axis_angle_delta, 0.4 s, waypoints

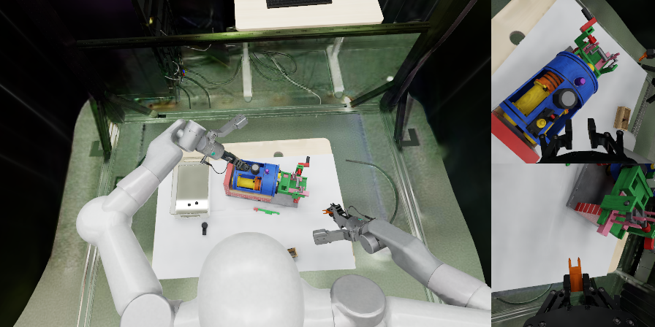R 323 -310 164, 55 22 -81, 75 29 59, 15. L 490 0 261, -4 -63 -78, -73 -51 45, 21. Camera 30 4 1229, 43 -1 -90, -6 -100 -2

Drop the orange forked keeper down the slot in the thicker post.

right position: 8.5 2.2 4.4; rotation: -0.81 -0.25 0.53 26.4; gripper: 0.0
left position: 0.0 -0.1 0.0; rotation: 0.92 0.39 0.08 0.1; gripper: 2.0
